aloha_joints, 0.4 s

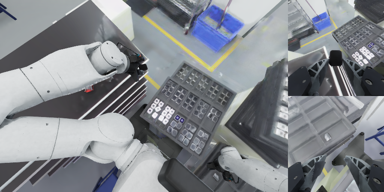R joints 20 -52 -86 -114 -72 -39 16, 194 -380 83, -25 -35 -90, -71 70 -7, 53. L joints 55 53 -45 -138 -93 23 -18, 304 344 393, 54 -13 -83, -48 -86 -18, 35. Camera 93 144 939, 19 16 -97, 65 -76 0
[0.953, 0.922, -0.781, -2.409, -1.628, 0.410, -0.306, 0.45, 0.345, -0.905, -1.499, -1.984, -1.249, -0.686, 0.275, 0.67]

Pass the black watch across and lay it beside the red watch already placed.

[1.232, 0.671, -1.106, -2.364, -1.485, 0.455, -0.232, 0.00, 0.560, -0.787, -1.427, -2.076, -0.854, -0.624, 0.346, 0.67]
